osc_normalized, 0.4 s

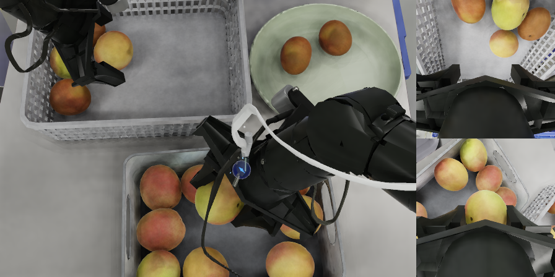R 249 -1 123, 8 49 -87, 56 70 45, 50. L 473 151 102, 20 -41 -89, 96 24 11, 83. Camera 3 1 726, 47 2 -88, 1 -100 -2

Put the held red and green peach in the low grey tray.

[-0.043, 0.002, -0.028, -0.073, 0.073, -0.057, -0.07, 0.060, 0.039, -0.031, 0.105, -0.030, -0.018, -0.99]
